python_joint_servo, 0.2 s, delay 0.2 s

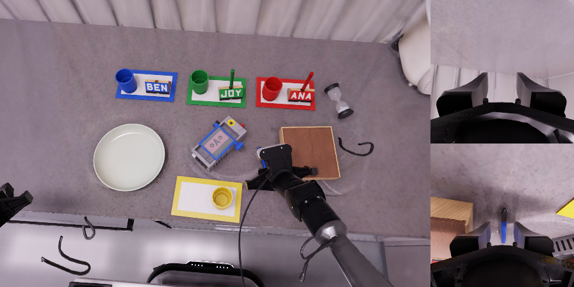R joints 21 93 -52 -1 23 4, 359 -168 24, 48 14 -86, -29 96 0, 34. L joints 28 50 -46 1 41 -1, 232 425 191, 67 36 -65, -48 88 0, 35. Camera 152 -26 762, 35 1 -94, 5 -100 1
right.servo_j([0.368, 1.631, -0.903, -0.021, 0.394, 0.078])
right.gripper.move(0.034)
left.servo_j([0.485, 0.871, -0.798, 0.010, 0.720, -0.014])
left.gripper.move(0.035)

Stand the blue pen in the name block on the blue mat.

right.servo_j([0.365, 1.661, -0.898, -0.004, 0.360, 0.063])
right.gripper.move(0.032)
left.gripper.move(0.036)
